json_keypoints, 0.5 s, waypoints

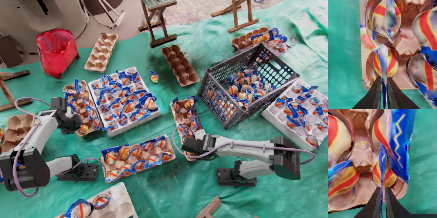R 113 -229 79, 28 -16 -95, 24 -94 23, 5. L 213 431 81, 22 -3 -98, 53 -84 14, 7. Camera -132 -14 966, 47 -1 -88, 3 -100 2
{"right": {"points": [78.5, -210.0, 192.6, 109.5, -217.4, 76.2, 115.5, -241.5, 82.1]}, "left": {"points": [186.7, 434.0, 198.5, 219.7, 419.6, 83.2, 205.3, 442.3, 79.5]}}

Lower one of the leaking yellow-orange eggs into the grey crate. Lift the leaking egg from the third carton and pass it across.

{"right": {"points": [71.0, -204.9, 275.7, 104.0, -213.2, 160.0, 109.3, -234.5, 165.3]}, "left": {"points": [185.6, 427.8, 281.6, 216.8, 417.0, 165.6, 204.5, 437.6, 162.9]}}
